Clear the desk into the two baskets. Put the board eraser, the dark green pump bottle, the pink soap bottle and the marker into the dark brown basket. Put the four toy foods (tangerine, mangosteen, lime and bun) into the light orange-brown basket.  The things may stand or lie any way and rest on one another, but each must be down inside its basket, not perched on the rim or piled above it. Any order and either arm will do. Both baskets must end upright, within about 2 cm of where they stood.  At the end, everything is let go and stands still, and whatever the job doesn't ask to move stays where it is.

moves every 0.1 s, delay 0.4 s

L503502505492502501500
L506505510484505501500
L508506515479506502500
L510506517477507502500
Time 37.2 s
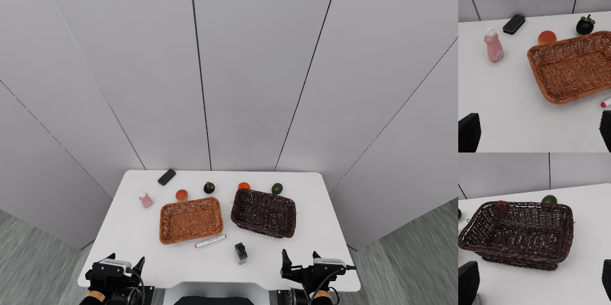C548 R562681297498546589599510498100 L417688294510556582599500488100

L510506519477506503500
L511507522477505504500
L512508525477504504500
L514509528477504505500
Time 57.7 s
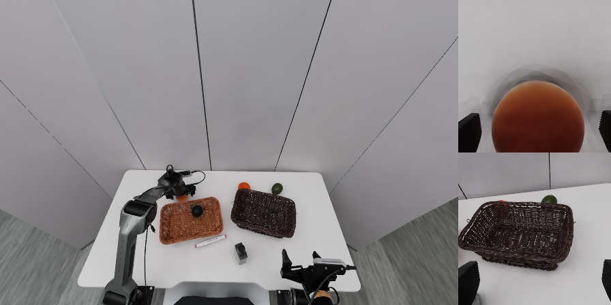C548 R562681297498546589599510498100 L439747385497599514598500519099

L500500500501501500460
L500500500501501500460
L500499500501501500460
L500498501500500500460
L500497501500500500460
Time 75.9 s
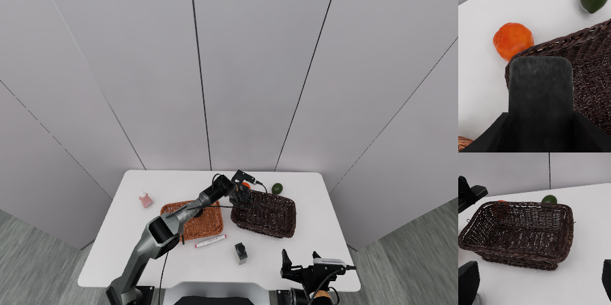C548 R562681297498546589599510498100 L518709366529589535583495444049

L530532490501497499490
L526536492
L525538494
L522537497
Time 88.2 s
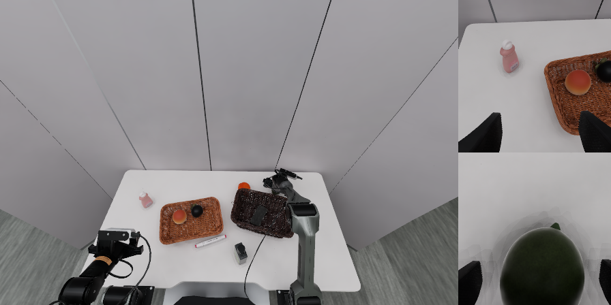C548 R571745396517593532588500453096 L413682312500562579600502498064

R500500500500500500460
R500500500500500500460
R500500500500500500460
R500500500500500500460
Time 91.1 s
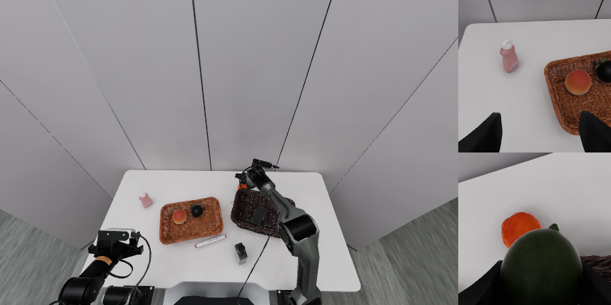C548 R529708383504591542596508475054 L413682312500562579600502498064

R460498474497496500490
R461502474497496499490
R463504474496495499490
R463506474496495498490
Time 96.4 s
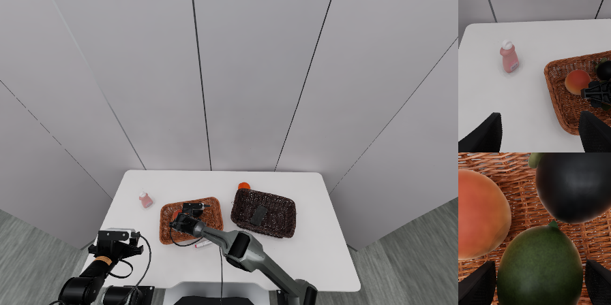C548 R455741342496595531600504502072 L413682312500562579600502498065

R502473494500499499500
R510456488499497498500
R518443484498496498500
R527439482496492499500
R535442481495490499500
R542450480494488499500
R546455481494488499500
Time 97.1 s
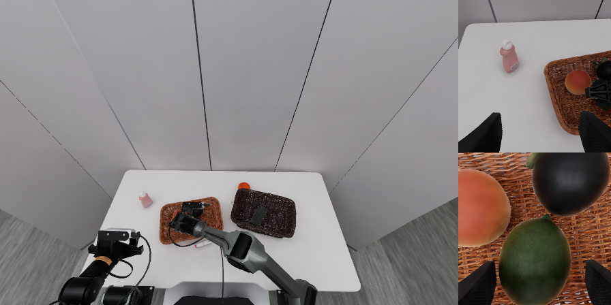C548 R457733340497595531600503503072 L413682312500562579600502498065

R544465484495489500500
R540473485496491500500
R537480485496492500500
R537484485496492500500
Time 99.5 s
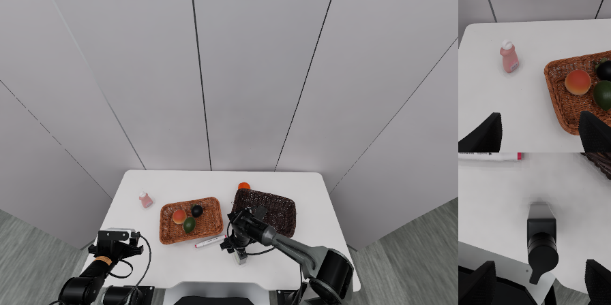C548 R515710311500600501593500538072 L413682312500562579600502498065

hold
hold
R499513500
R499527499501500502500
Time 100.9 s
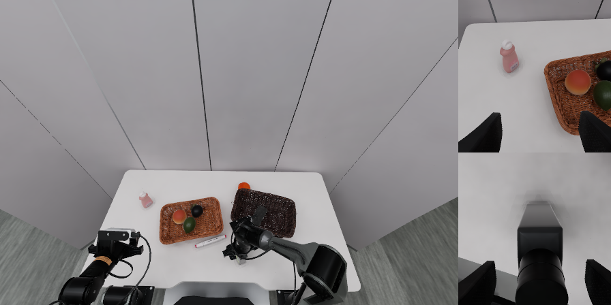C548 R516726309499600500593501538072 L413682312500562579600502498065

R500511502
R500512502
R500509502
R501506502
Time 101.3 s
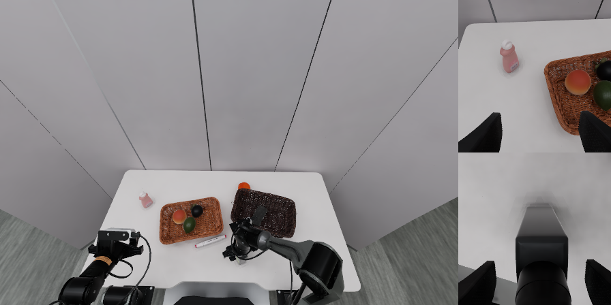C548 R516729309499600500593501538072 L413682312500562579600502498065

R501504502
R501503501
R501503501
R501503502
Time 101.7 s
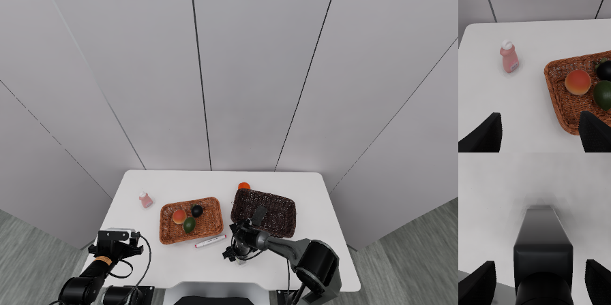C548 R516732309499600500593501537072 L413682312500562579600502498065

R500502501
hold
hold
hold
hold
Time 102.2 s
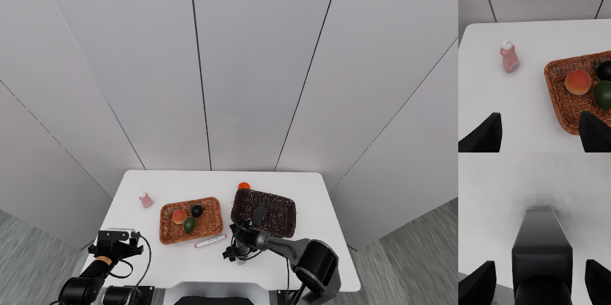C548 R516733309499600500593501537072 L413682312500562579600502498065

R500500500500500499460
R500500500500500499460
R500500500500500500460
R500499501500500500461
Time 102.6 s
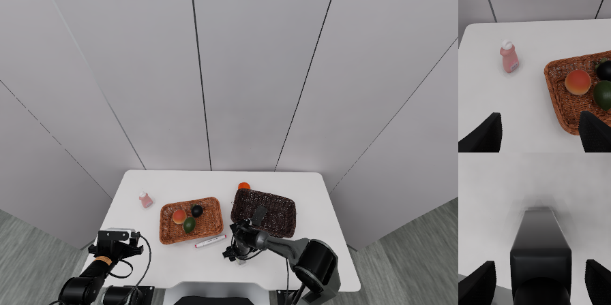C548 R516733309499600500593501537072 L413682312500562579600502498065

R500499500499500500468
R499499500499500500468
R499499500500500500468
hold
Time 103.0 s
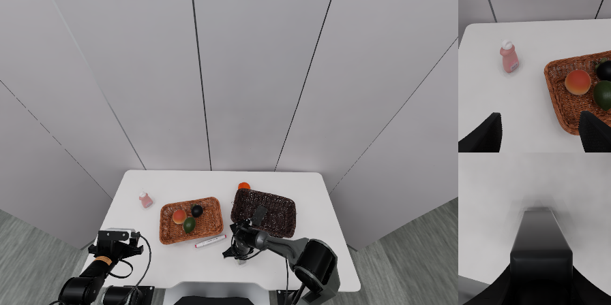C548 R516733309500600500593500536033 L413682312500562579600502498065

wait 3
R502486500
R504472499
R509454500502502503490
R512441501504503505490
R518436508507504508490
R522435515510504510490
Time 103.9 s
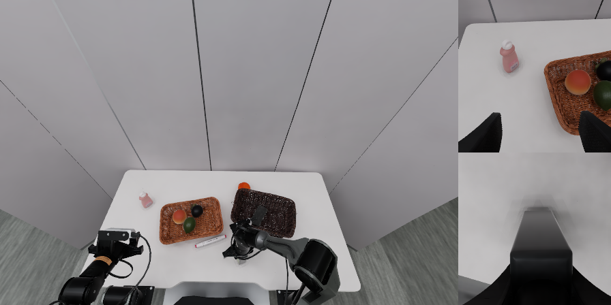C548 R516732309500600500593500536033 L413682312500562579600502498065

R527443524512503509490
R530449530513501508490
R529462531510500504490
R527471530509500502490
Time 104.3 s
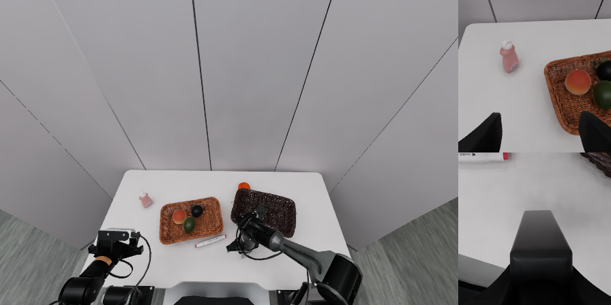C548 R520714311494600506594504533032 L413682312500562579600502498065

R525479529506501500490
R526483529505501499490
R526487530504501498490
R527493531502500497490
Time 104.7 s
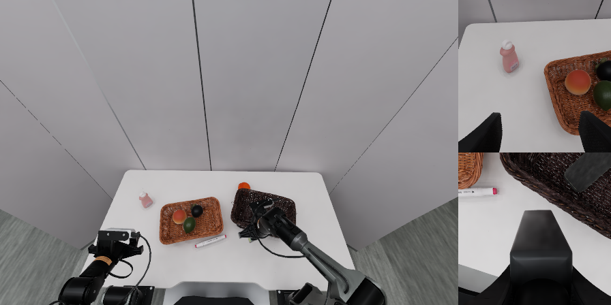C548 R530699321488598518595506530032 L413682312500562579600502498065

R527499531500500496490
R527502531498499495490
R527507529497498495490
R527511528496498496490
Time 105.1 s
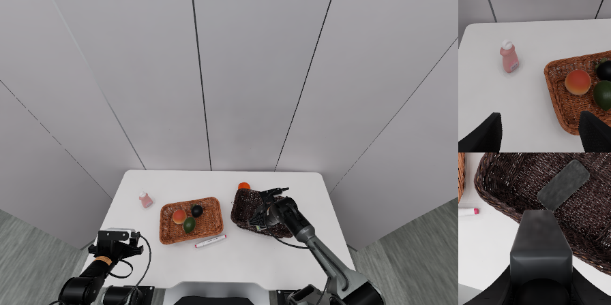C548 R539694331490597523596503528032 L413682312500562579600502498065

R526517525494497496490
R525521523493496496490
R522525519492494497490
R520528516492493497490
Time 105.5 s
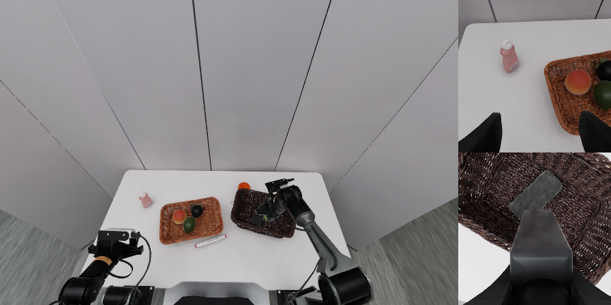C548 R548696341495598520596499528032 L413682312500562579600502498065

R517532513492494498490
R514534511493495499490
R510534509495497500490
R507531508
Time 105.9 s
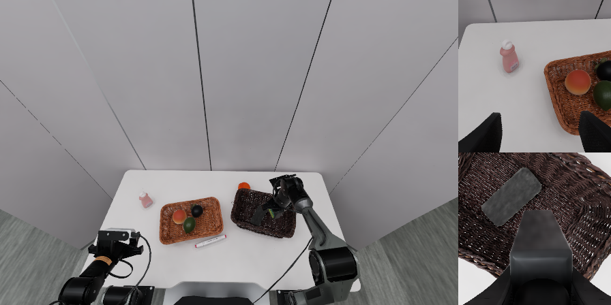C548 R556705348499599511595497532033 L413682312500562579600502498065

R503523506500499501490
R501520503
R500517502500500500490
R500515502
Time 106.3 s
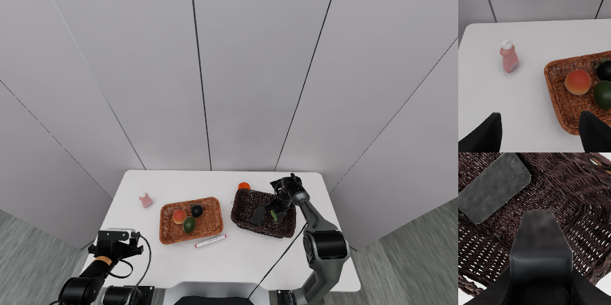C548 R561717350500600501593499537033 L413682312500562579600502498065

R500513501
R500510501
R500509501
R500509501
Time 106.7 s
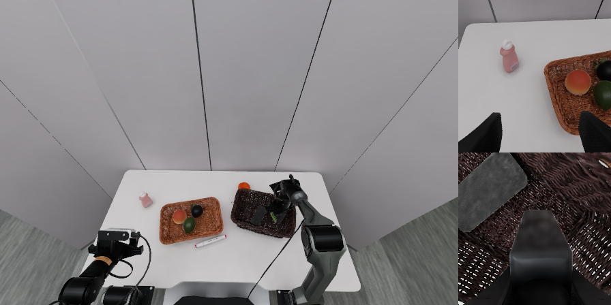C548 R562723351500600499593500537033 L413682312500562579600502498065

R499509501
R499509500
R499506500
R500503500
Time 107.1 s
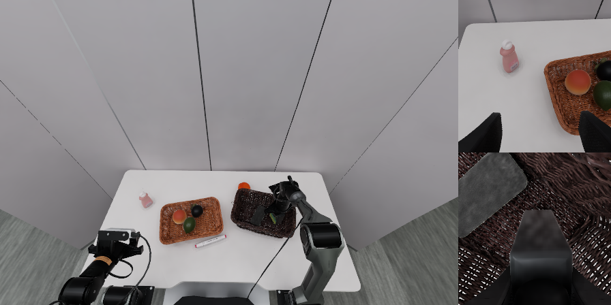C548 R562727352500600499593500537033 L413682312500562579600502498065

hold
hold
hold
R500499500501500501540
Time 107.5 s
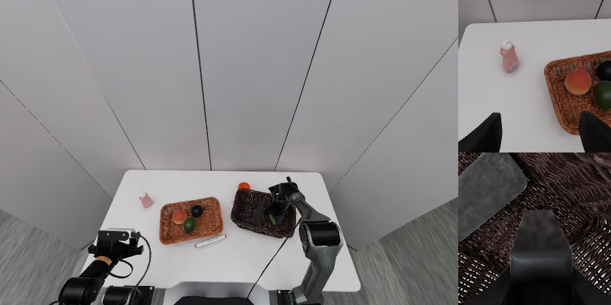C548 R562730352500600499593500538033 L413682312500562579600502498065

R500498500501500501540
R500497500500500500540
R500496499500500500531
R498486504500500500516
R497476509501499500507
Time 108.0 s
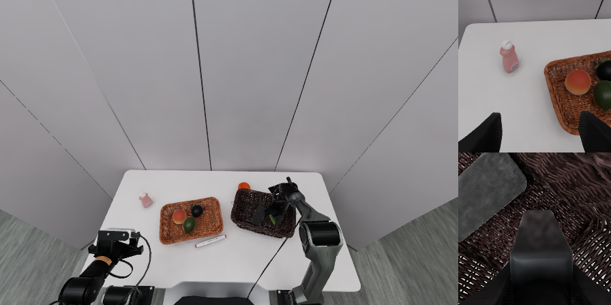C548 R562730352500600500593500537048 L413682312500562579600502498065

R493465521502503503500
R491458528503508506500
R488463532503513511500
R486473531502516513500
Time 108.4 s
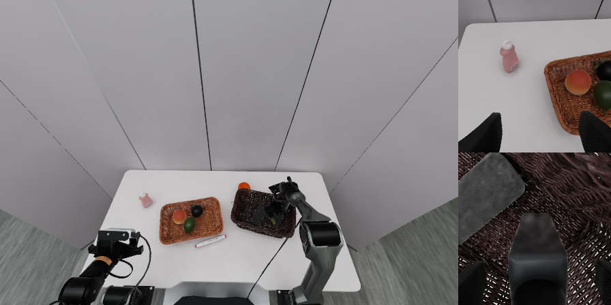C548 R562728354500600501593500537089 L413682312500562579600502498065

R485484530501517515500
R484488531500517516500
R482492532500516516500
R481494533500516516500
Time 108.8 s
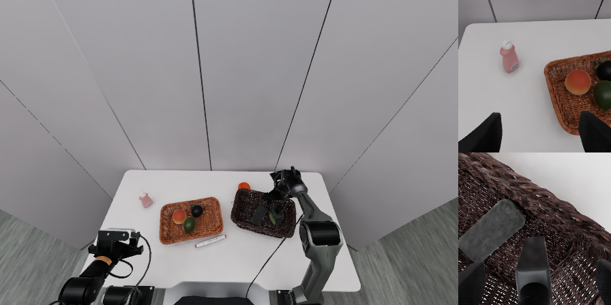C548 R559715364494599509595504529089 L413682312500562579600502498065

R479498533500515517500
R477501533499514517500
R475506531497513517500
R473509529496512517500
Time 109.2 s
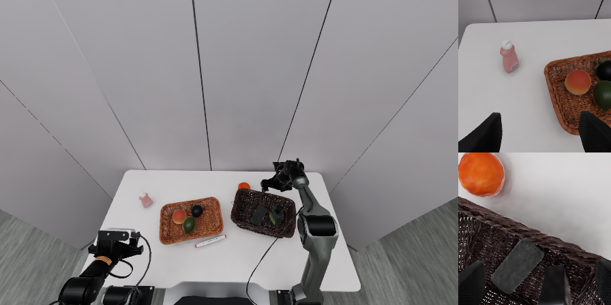C548 R554711376480597514598519511089 L413682312500562579600502498065

R473514523495510516500
R474516517494507513500
R479513511495504509500
R483512507496502506500
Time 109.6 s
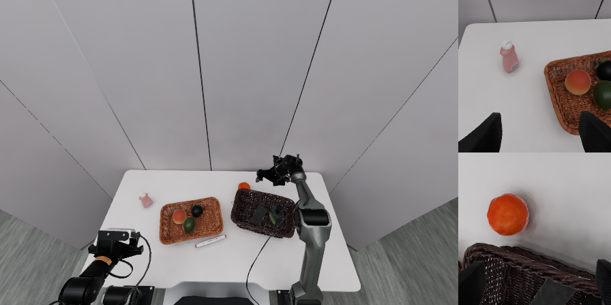C548 R547712388466592519593536496089 L413682312500562579600502498065

R483510503497500504500
R484510502497499503500
R486508501497498502500
R488507500498498502500
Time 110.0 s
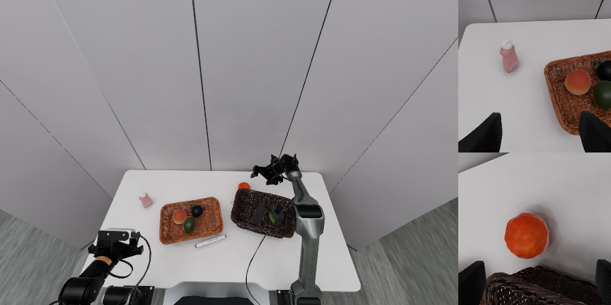C548 R542717394456588519587547485089 L413682312500562579600502498065

R489506499498498502500
R490506499498498501500
R490506498498498501500
R489506498498498501500
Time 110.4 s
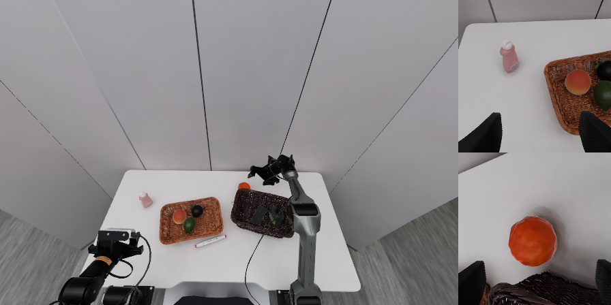C548 R538721396455587518586548483089 L413682312500562579600502498065

R492505498498498501500
R493502497
R495500497
R495499497
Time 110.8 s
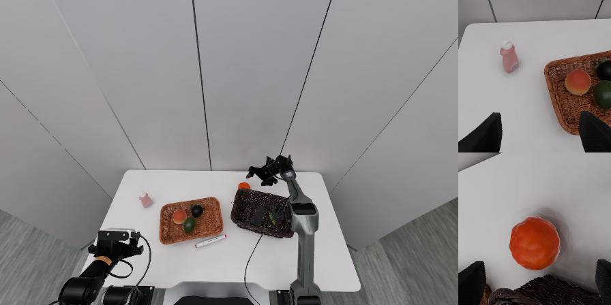C548 R536723396454587516586548484089 L413682312500562579600502498065

R495499497
R496499498
R496499498
R497500498
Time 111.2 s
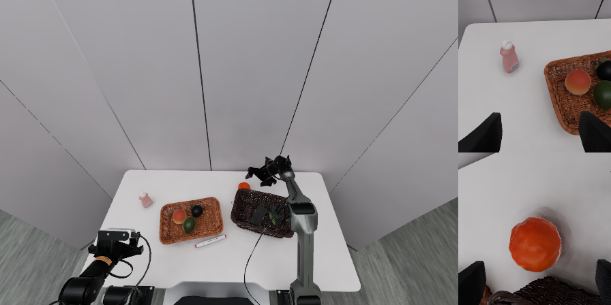C548 R536724396454587516586548484089 L413682312500562579600502498065

R498501498
hold
hold
hold
hold
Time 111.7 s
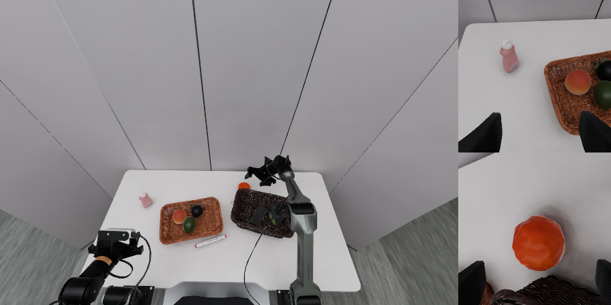C548 R535724396453587515586549484089 L413682312500562579600502498065

R493512500498499500500
R486523500497498500500
R481530501497498500500
R481529502497498500500
R487520504
R491514506
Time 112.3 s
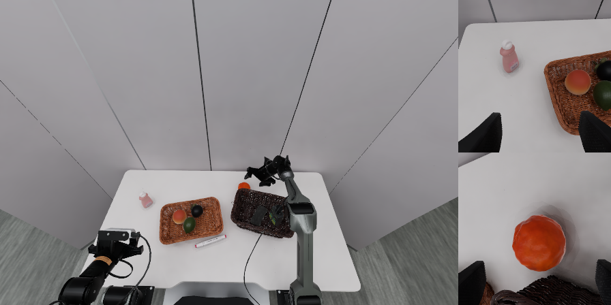C548 R534725396453587514586549484089 L413682312500562579600502498065

R493511506501500500500
R493510507
R494508507
R495506506
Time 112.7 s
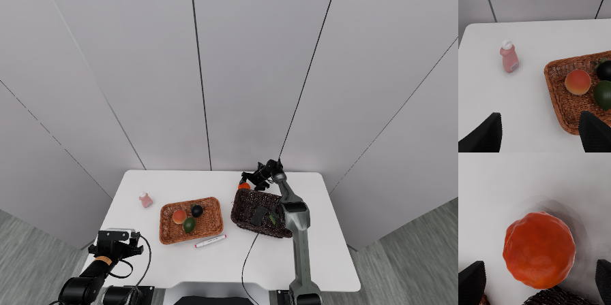C548 R528735394453588507586548484089 L413682312500562579600502498065

R495505507502501500500
R496505507
R496506507
R496505506
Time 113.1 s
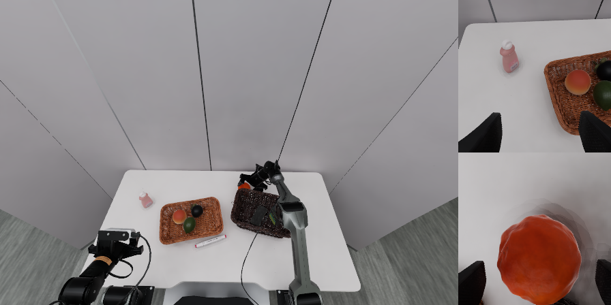C548 R526739395452588506586548484089 L413682312500562579600502498065

R497502507
R498500506
R499498506
R500498506
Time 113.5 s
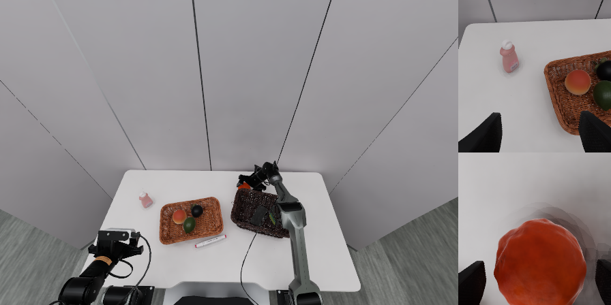C548 R524742395453588505587548484089 L413682312500562579600502498065

R500498506
R500498505
R500498505
R500498503
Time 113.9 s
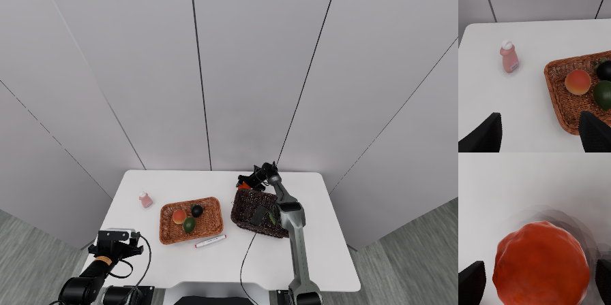C548 R524743395453588505586548484089 L413682312500562579600502498065

R500499502
hold
hold
hold
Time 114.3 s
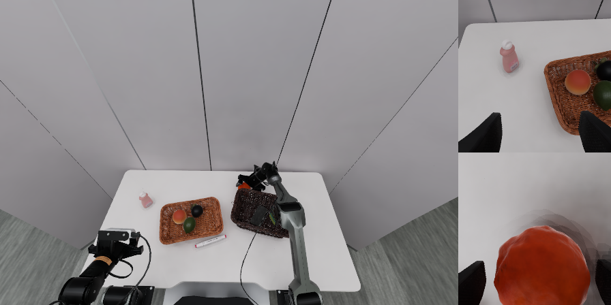C548 R524742396453588507586548484089 L413682312500562579600502498065

R500500500499500500460
R500500500499500500460
R500500499499500500460
R500501497499499500460
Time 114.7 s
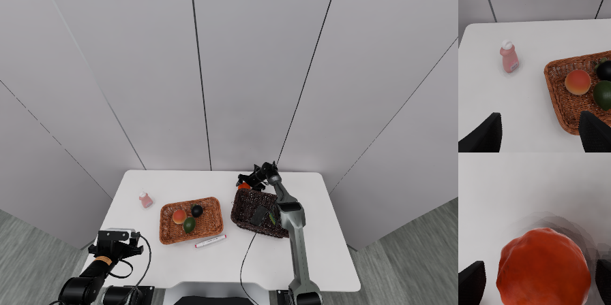C548 R524742397453588508586548485089 L413682312500562579600502498065

R501501497499499500460
R501501498499499500460
R501501498
hold
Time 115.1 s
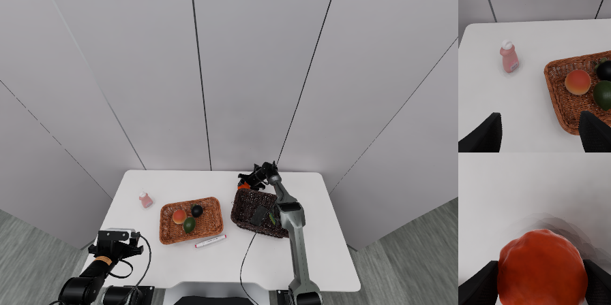C548 R524742397452588509586548484066 L413682312500562579600502498065

hold
hold
hold
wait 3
R496488505503500500490
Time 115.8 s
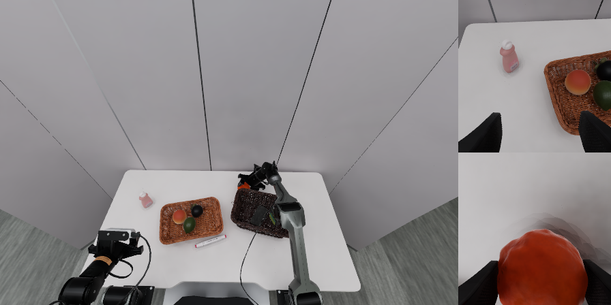C548 R524742397452588508586548485066 L413682312500562579600502498065

R492476511505499500490
R481460515510497501490
R469450516513496502490
R458447506513494502490
R452444497512492502490
R455450487510491500490
R460456481508491498490
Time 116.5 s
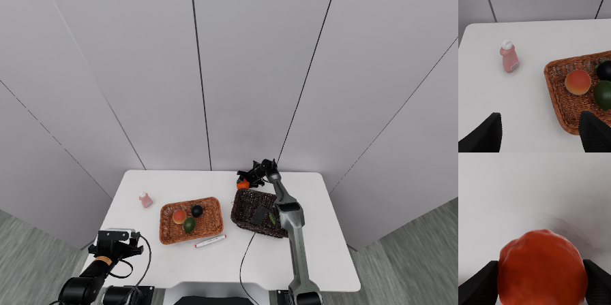C548 R521735400451586512586550489066 L413682312500562579600502498065

R468466475506491494490
R473474473505491492490
R477482469505490490490
R478485467505490489490
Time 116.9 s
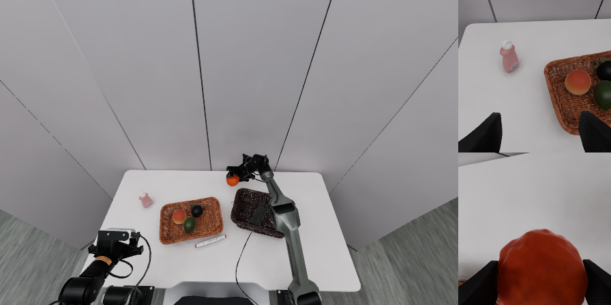C548 R506721399448584516585552504066 L413682312500562579600502498065

R480489466505489488490
R481490466505488488490
R482494465505488488490
R483497464505488487490
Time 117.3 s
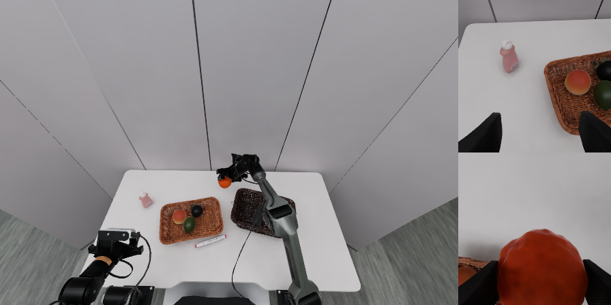C548 R496713390453587515588545517066 L413682312500562579600502498065

R484501463504487487490
R485504464504487487490
R486508465504486487490
R487510465504486486490
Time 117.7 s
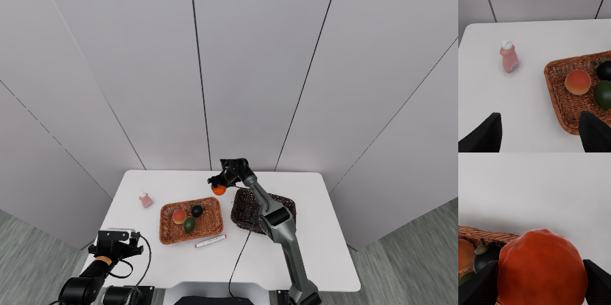C548 R489711378462592512589533530066 L413682312500562579600502498065

R488514467504486486490
R488516468504486486490
R489520471503487487490
R489523473502488488490
